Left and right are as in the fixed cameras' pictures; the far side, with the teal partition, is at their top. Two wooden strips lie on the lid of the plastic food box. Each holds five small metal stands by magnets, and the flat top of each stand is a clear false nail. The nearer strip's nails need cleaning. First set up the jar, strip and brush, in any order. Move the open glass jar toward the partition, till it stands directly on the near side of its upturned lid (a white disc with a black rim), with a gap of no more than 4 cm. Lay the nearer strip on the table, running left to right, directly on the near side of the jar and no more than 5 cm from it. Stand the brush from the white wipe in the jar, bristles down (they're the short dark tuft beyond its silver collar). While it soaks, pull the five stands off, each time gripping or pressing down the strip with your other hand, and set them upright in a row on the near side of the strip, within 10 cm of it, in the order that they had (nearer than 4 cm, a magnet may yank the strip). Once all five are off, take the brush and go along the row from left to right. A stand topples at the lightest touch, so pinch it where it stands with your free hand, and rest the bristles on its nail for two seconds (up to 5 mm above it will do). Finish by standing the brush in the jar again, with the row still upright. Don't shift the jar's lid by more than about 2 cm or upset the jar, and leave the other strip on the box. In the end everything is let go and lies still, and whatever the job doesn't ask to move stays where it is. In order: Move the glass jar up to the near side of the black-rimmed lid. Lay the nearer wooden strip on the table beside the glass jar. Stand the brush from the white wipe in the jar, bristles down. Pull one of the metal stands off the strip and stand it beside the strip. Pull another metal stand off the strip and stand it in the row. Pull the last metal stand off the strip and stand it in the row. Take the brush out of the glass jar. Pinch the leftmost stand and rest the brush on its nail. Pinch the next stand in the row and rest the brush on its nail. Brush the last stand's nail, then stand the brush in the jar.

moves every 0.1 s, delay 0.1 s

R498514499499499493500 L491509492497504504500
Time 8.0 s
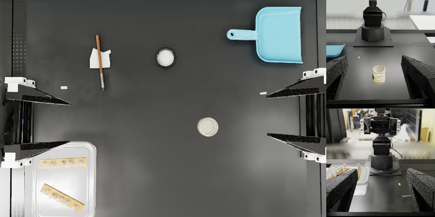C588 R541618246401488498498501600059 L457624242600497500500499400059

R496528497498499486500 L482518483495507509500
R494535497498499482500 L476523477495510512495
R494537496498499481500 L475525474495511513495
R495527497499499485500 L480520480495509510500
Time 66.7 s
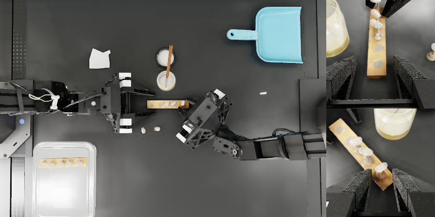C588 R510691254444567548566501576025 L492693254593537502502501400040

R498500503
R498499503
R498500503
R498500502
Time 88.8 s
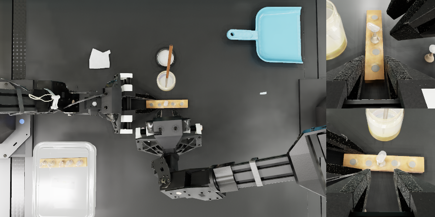C588 R500686250494568573600501507028 L492693254593538501501501400020

R499496500
R500497499
R500498500
R499498500
R499498500
R499498499
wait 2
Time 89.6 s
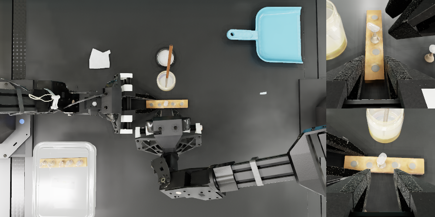C588 R499685250494568573600501507028 L492693254593538501501501400020

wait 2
R500504506500500500491
R500507511500500500491
R501509513501500500495
R503509512
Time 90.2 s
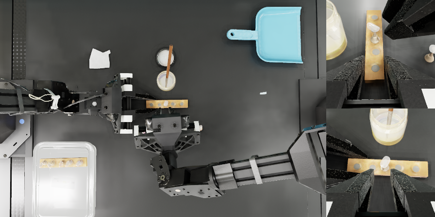C588 R498685252493568573600503507020 L492693254593538501501501400020

R504510508
R504511507
R505513507
R505513506
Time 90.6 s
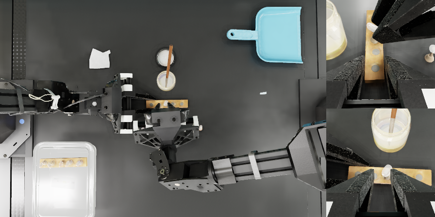C588 R497686254492568573600504508020 L492693254593538501501501400020

R506515505500501497500
R506517504500502497500
R506516503501501497500
R506514502501501497500
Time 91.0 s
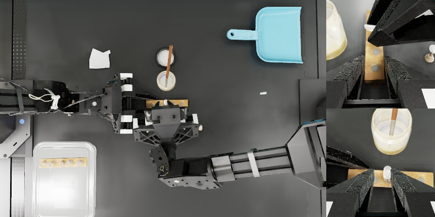C588 R497687255492568572600504507020 L492693254593538501501501400020

R506512501
R506512501501501497500
R506512501
R506511501
R505509501
